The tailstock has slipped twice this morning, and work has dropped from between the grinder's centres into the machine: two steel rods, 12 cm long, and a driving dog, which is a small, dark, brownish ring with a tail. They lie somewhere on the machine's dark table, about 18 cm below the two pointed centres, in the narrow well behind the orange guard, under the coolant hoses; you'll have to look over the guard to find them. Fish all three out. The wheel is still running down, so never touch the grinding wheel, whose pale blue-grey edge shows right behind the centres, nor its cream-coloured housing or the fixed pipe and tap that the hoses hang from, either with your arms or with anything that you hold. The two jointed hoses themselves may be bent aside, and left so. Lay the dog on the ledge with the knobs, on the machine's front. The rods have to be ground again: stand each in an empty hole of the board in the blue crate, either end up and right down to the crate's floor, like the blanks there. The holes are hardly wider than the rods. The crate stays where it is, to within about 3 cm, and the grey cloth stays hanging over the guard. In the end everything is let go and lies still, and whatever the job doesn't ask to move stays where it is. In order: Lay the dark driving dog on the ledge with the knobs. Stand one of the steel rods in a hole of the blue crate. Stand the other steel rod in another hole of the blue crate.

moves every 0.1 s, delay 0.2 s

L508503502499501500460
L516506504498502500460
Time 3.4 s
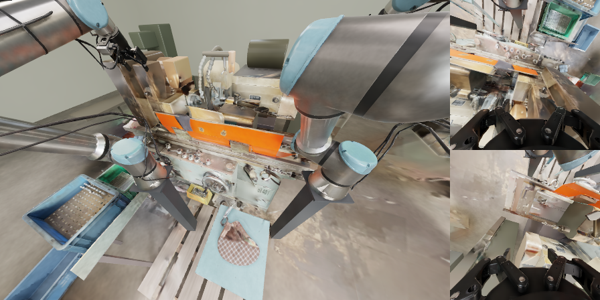C545 R638540416504588547400501507088 L390541435503588547401498510088

L539514510496505500460
L560522515493507500490
L578529519491509499467
L589533521490511499483
L595535524490512499494
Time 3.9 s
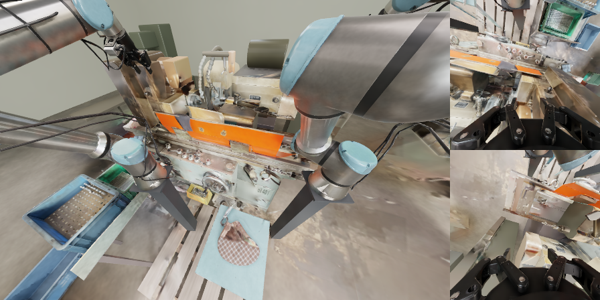C545 R638540416504588547400501507088 L398544437504590544401498513053

L597537526489512499494
L594541532489512500500
L590544537489511501500
L582549546490510503500
L575553554491510504500
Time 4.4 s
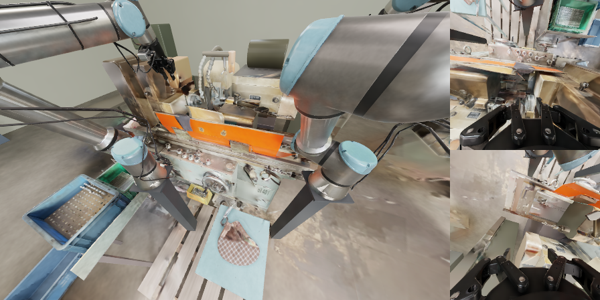C545 R638540416504588547400501507088 L425555444510594533403501525042

L564553556492509504500
L556552556492508504500
L543542547494506503500
L532533537495504503500
L520522525497503502500
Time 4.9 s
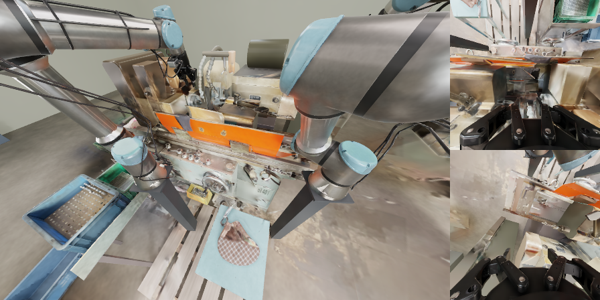C545 R638540416504588547400501507088 L447570460509597523406500534042

L512513515
L507507508
L503503504
L502502502
hold
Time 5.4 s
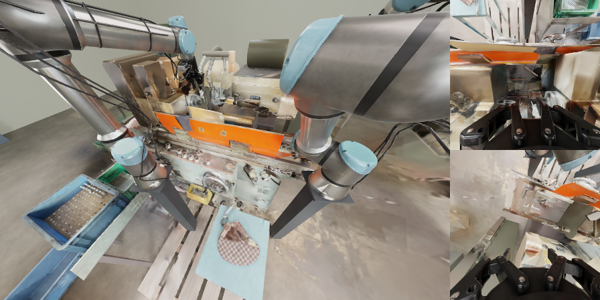C545 R638540416504588547400501507088 L453576467507598519407500537042

hold
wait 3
L500508498498499500500
L501517496496498499500
L504543492490497499500
L506567487485496499500
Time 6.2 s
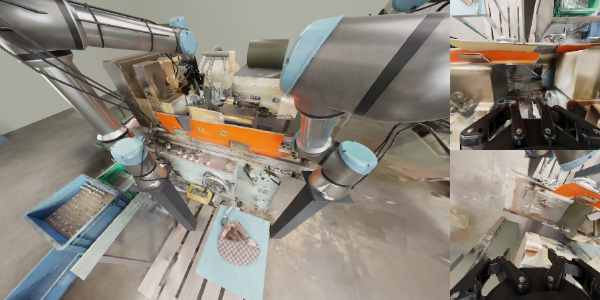C545 R638540416504588547400501507088 L454577467508598519407500538042

L509586484480495499500
L510598481478495499500
L512603479476495500500
L513606477476495500500
L515605476476495501500
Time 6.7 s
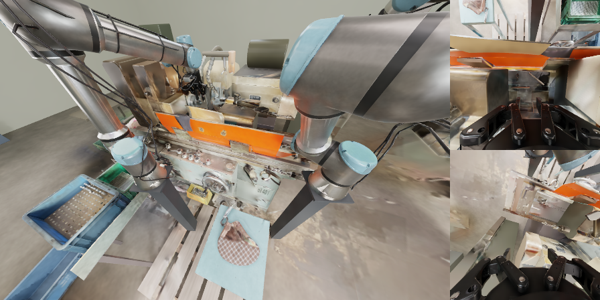C545 R638540416504588547400501507088 L456597464508600504406506533042

L517604475477496501500
L519599475478496501500
L521594475480497502500
L521582477482497502500
L521572479484498502500
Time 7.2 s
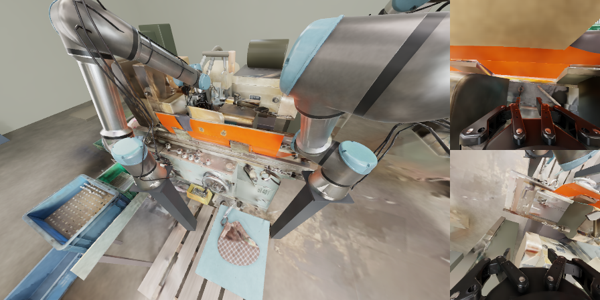C545 R638540416504588547400501507088 L461627457508598480405513527042

L518554484488499501500
L514541488491499501500
L509526492494500501500
L505515495497500501500
L503508497
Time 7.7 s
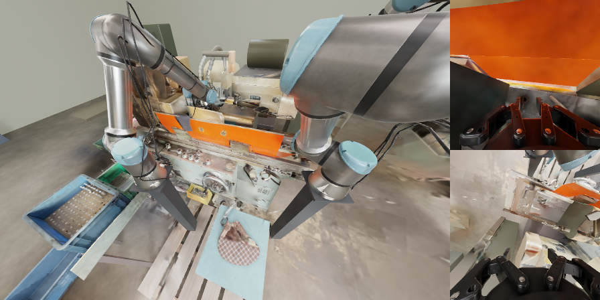C545 R638540416504588547400501507088 L466647452507594466404516523042

L502504499
L501502499
hold
hold
hold
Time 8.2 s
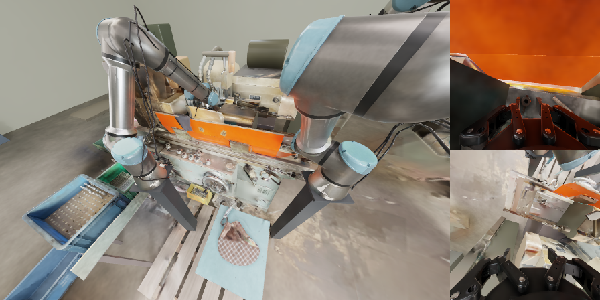C545 R638540416504588547400501507088 L467650451507593464404515522042

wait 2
L500501500
L501502500
L501503500
L502503501
L502503501
L502503501
L502503501
L502503501
L503503500
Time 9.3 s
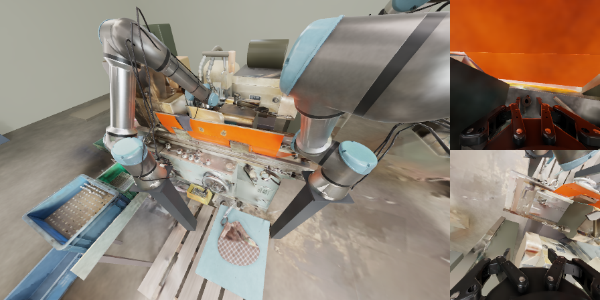C545 R638540416504588547400501507088 L468651451506593464404515522042

L503503500
L502503500
L502503500
L501503500
L501504500
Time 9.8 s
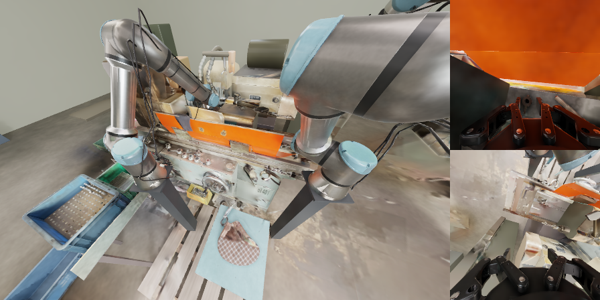C545 R638540416504588547400501507088 L468652451506593464404515523042

L501504500
L500504500
L500504500
L500504500
L500504500
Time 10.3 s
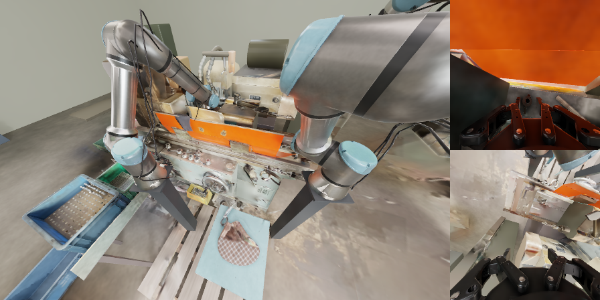C545 R638540416504588547400501507088 L469653451506593464404515523042

L500504500
L500504500
L500503500
L499503499
L499503499
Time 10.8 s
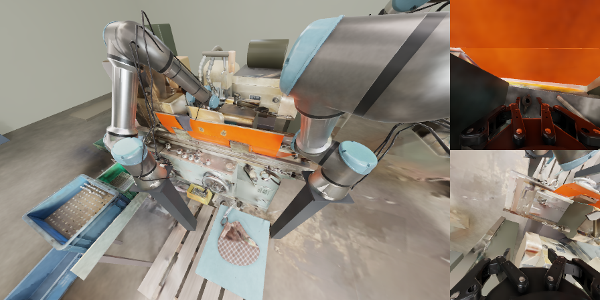C545 R638540416504588547400501507088 L469654451506593464404515523042

L499502499
L499503499
L500503500
L500503500
L500503500
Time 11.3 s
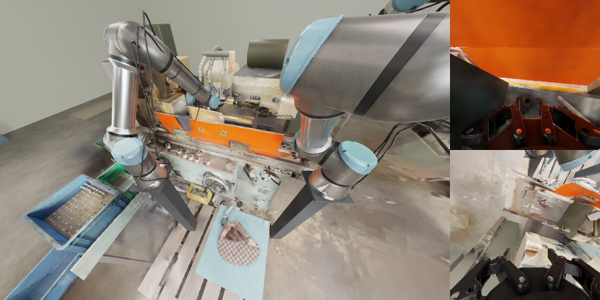C545 R638540416504588547400501507088 L469655451506593464404515523042

L500503500
L500502500
L500503500
L500503500
L500503500
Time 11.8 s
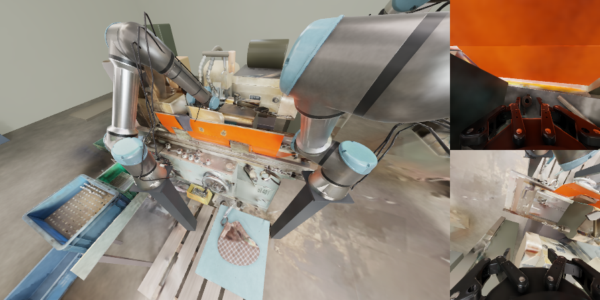C545 R638540416504588547400501507088 L469656451506593464404515523042

L500503500
L499503499
L499502499
L499503499
L499503499
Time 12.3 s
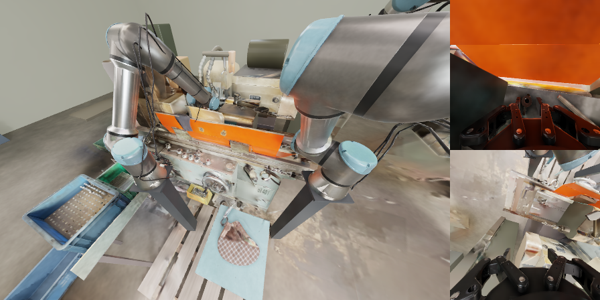C545 R638540416504588547400501507088 L469657451506593464404515523042

L500503500
L500503500
L500500500
hold
L500499500
L499498500
L499497499
L499496499
L499497499
L499497500
L499497500500500500460
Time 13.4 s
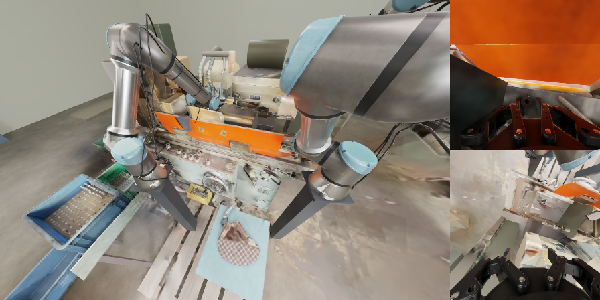C545 R638540416504588547400501507088 L468657451506593464404515522042

L499496500500500499460
L500497500500500499460
L500497500
L500498500500500499471
L500498500500500500474
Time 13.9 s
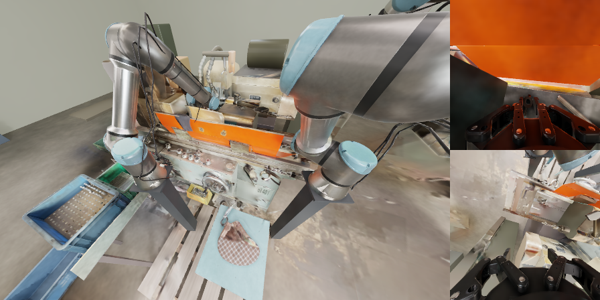C545 R638540416504588547400501507088 L468657451507593464404515522027

L500499500500500500474
L500499500500500500474
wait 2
L500494501
L499488502
L494469503501498500490
L490452504502496500490
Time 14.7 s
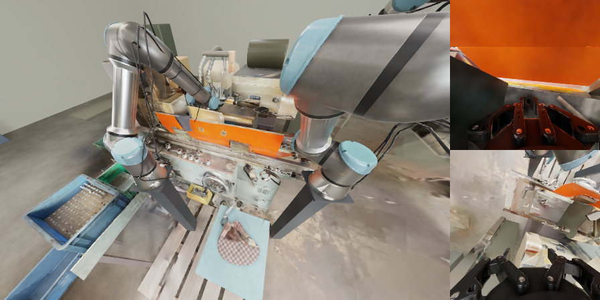C545 R638540416504588547400501507088 L468656451507593464404516522026

L484434504504490500490
L481421503506485499490
L482409500506479500490
L485401497506475500490
L493394492505470501490
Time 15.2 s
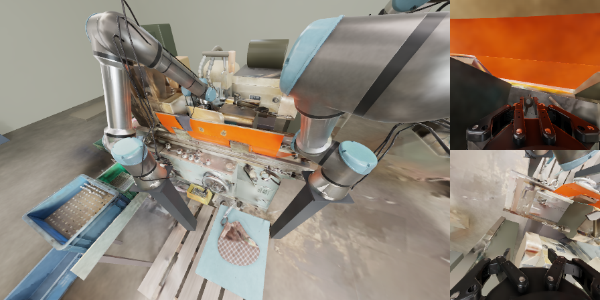C545 R638540416504588547400501507088 L465641452509594467403516516026

L500389487504467501490
L506388480503464501490
L511387475503462501490
L511391463502459501490
L510396453502457501490
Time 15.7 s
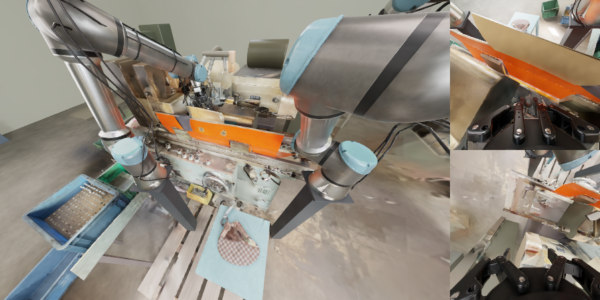C545 R638540416504588547400501507088 L463609449517596476402515486026

L504411437502457500490
L499426425502457499490
L492456413502459498490
L487481405502461497490
L486515408503465496490
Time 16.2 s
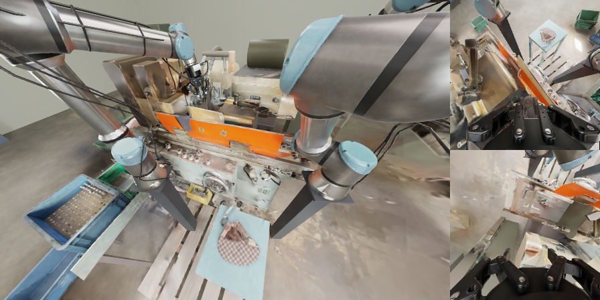C545 R638540416504588547400501507088 L466579434525596488417515447026

L487541413503469495490
L491567425503473495490
L495585435503476494490
L500598449502479494490
L503605459501481494490
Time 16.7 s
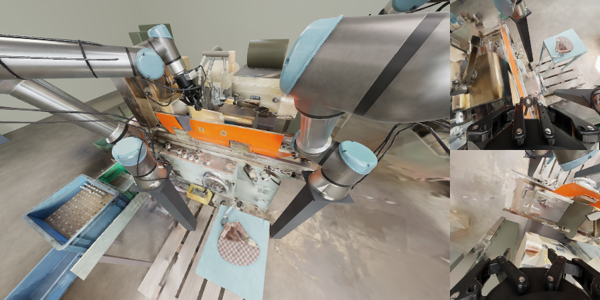C545 R638540416504588547400501507088 L462584407530595501441519422026

L508610469500483495490
L511613477499484495490
L514615484498485496490
L516616489497486496490
L519615496496487497490
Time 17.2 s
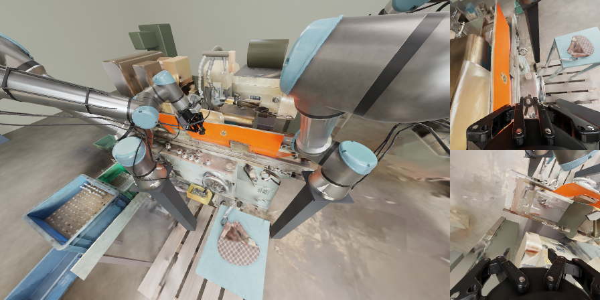C545 R638540416504588547400501507088 L465615395535593508459523412026

L520615501495488497490
L523616507495489498490
L525620512494490499490
L525623516494492500490
L525626520494493500490
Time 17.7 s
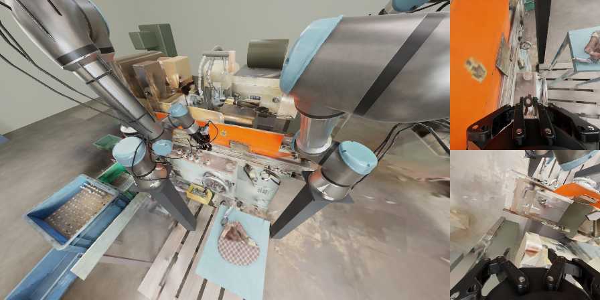C545 R638540416504588547400501507088 L471647394536593509471521407026

L519617519496495500490
L513605516497497500490
L506581512
L503560508
L500539505
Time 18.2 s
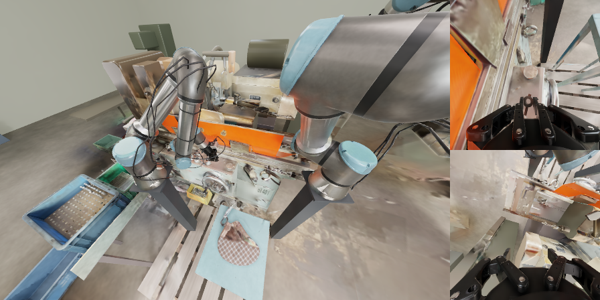C545 R638540416504588547400501507088 L479681400536593507477516404026

L500523502
L499513501
L500506500
L500503500
L500502500
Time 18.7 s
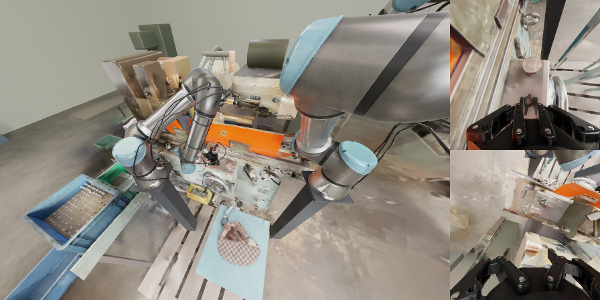C545 R638540416504588547400501507088 L479692401536593507477516404026

hold
L500502500
L500502500
L500503500
L500503500
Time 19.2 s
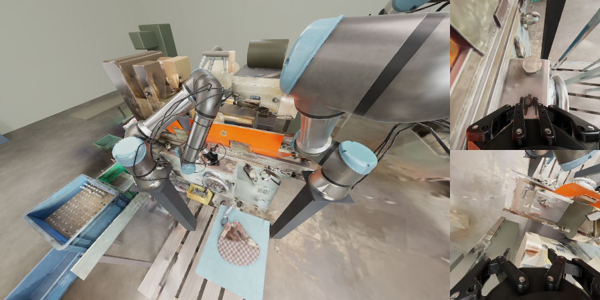C545 R638540416504588547400501507088 L479693401536593507477516404026

L500503500
L500503500
L500503500
L500503500
L500503500
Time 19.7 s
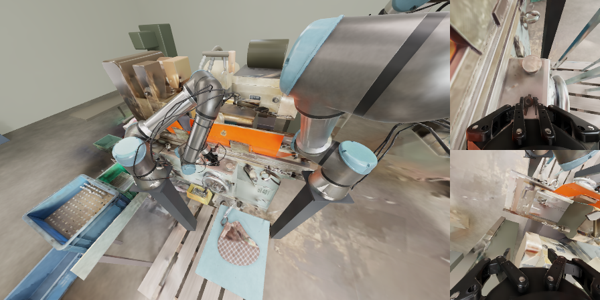C545 R638540416504588547400501507088 L479694401536593507477516404026

L500504500
L500504500
L500504500
L500500500
L500500500
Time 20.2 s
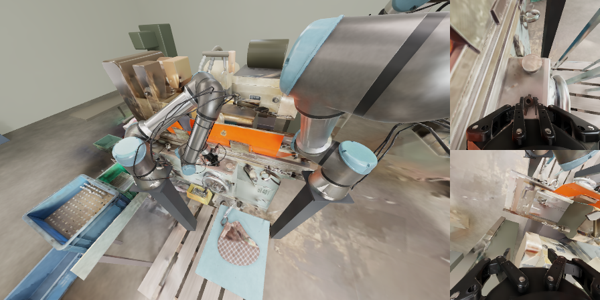C545 R638540416504588547400501507088 L479695401536593507477516404026

L499499500
L499498500
L499497500
L499496500
L500495500
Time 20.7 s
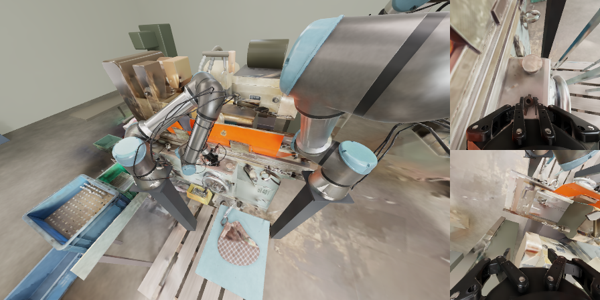C545 R638540416504588547400501507088 L480695401536593507477516404026

L500496500
L500496500
L500497500
L500498500
hold
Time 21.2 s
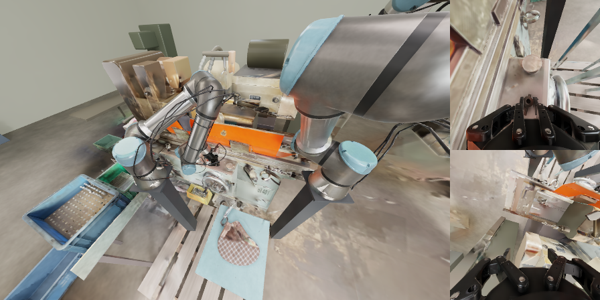C545 R638540416504588547400501507088 L479694401536593507477516404026

hold
hold
hold
hold
R500500500500500500460 L500500500500500499514
R500500500500500500460 L500500500500500499514
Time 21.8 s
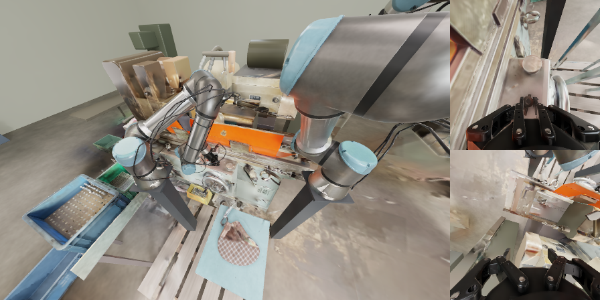C545 R638540416504588547400501507088 L479694401536593507477516404026

R500500500500500500460 L500500500500500499514
L500500500500500500514
R500500500500500500464 L500493500500500500512
R500500500500500500479 L500486501
R500500500500500500493 L497464498
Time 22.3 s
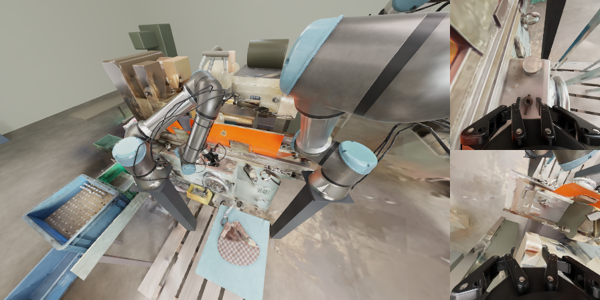C545 R638540416504588547400501507059 L480694401537593507477516404040

L495444495501500500500
L487424488503501501500
L480410482505501502500
L472401480506502503500
L467396479506503503500
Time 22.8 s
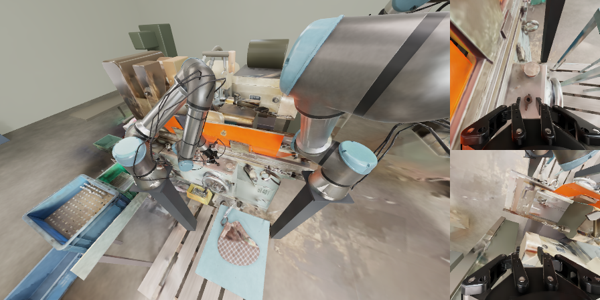C545 R638540416504588547400501507045 L478682400536593507477517404040

L463393483506504504500
L461391486505505505500
L462391491505506506500
L469415495504505505500
L468409498503506506500
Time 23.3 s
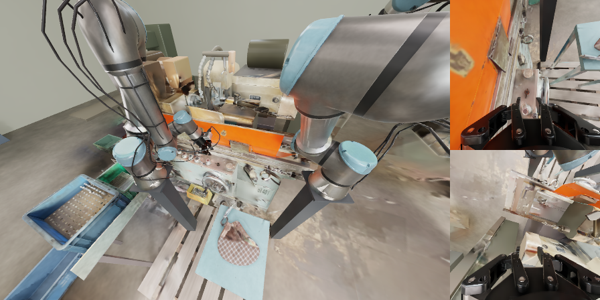C545 R638540416504588547400501507045 L470651395534593512474521406040

R491499499500500502500 L469401502503507507500
R482498499501500504500 L469392506502508507500
R456494496501501511500 L470386513501509508500
R432490495502501516500 L472383518501510509500
R413487493503501521500 L477385529499512510500
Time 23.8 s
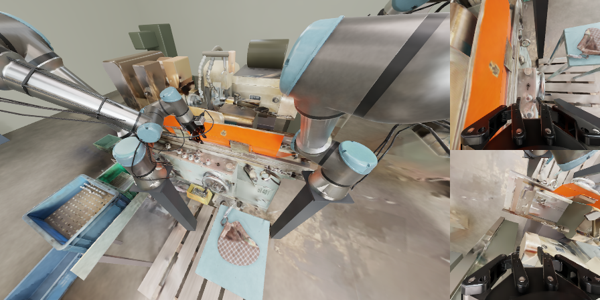C545 R637540416503588548400500507045 L462624395528595513466522409040

R400485492503501524500 L483388538498513510500
R394484491504502525500 L491400552497515510500
R391483490504502526500 L498411563496516510500
R389484489504502526500 L505433579494519510500
R389485488503501527500 L509451592493521510500
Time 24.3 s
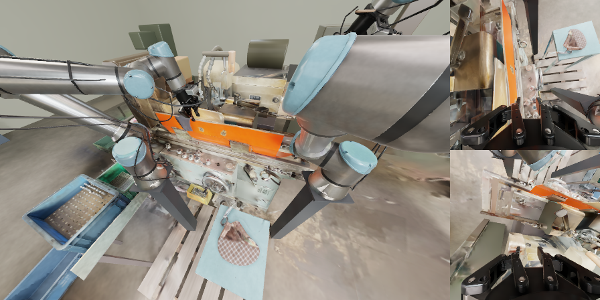C545 R615537415488586550402481508045 L457593403521597510455518413040

R388488487503501528500 L511479599492523509500
R389489485503501529500 L511502603491524508500
R389494482504501530500 L506532596491525506500
R389498479504502532500 L501555589491525505500
R390503475504502533500 L493576575491524503500
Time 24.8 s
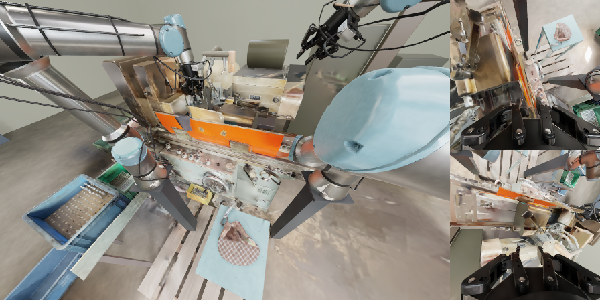C545 R579532412464576554413452509045 L460578431510599499434506425040

R390508472504502535500 L487590564492523502500
R392513467504501536500 L481600550492520500500
R394518464505501538500 L477605539492518499500
R396523460505501539500 L473609528492513499500
R400527458505501539500 L470611521492509498500
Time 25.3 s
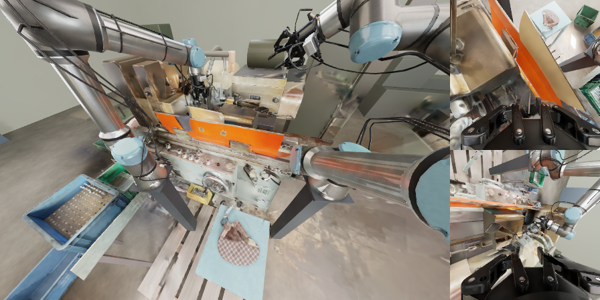C545 R546533406443557559434426508045 L458600453505599488418498443040

R421523464504501532500 L476584513493505499500
R419525461504501534500 L475582508493502498500
R437520467503501527500 L482556503495500499500
R432523464503501530500 L479562502495498499500
R431524464503501530500 L479559501495497498500
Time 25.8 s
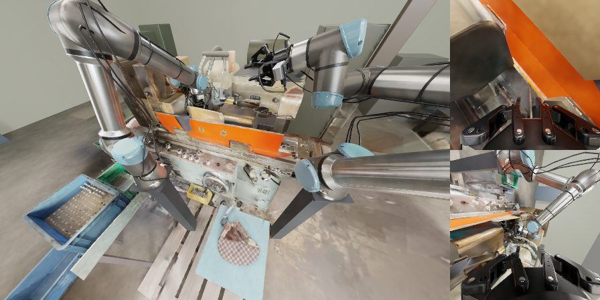C545 R521540397429533562461408504045 L451629460506598480413495451040

R429526464503501531500 L478560501494497498500
R439523468503501527500 L481550500495497498500
R451519472502501522500 L485540500496498498500
R468512480501501515500 L490526499497498499500
R481508487501500509500 L494515499
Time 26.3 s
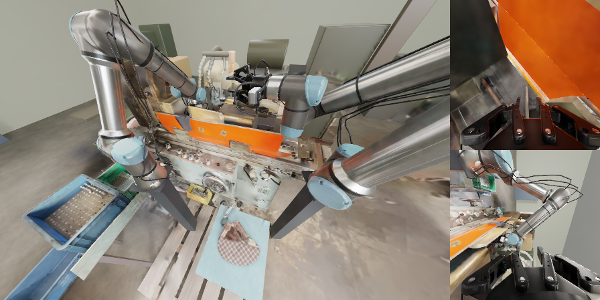C545 R501546388424509564489401501045 L445647460508596475414494449040

R490504493500500505500 L497508499
R495502497 L498503499
R498501499
hold
hold
